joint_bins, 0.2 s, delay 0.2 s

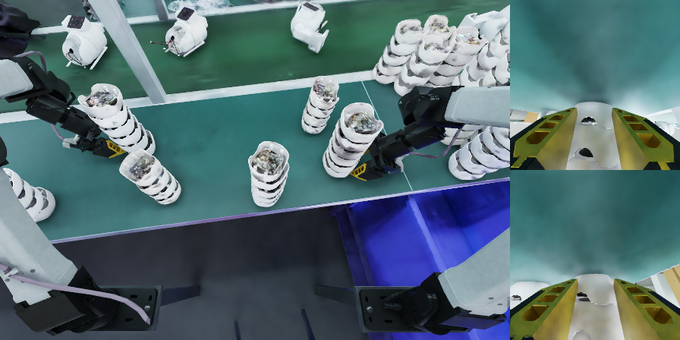R joints -7 114 68 -49 -33 81, 328 -252 22, -2 57 -82, -100 -2 1, 45. L joints 22 134 102 -73 32 -63, 391 373 27, -2 -57 -82, 100 -1 -1, 45. Camera 55 3 549, 43 1 -90, 0 -100 -1

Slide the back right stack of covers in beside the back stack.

128 128 128 128 128 128 121 128 128 127 129 128 128 122
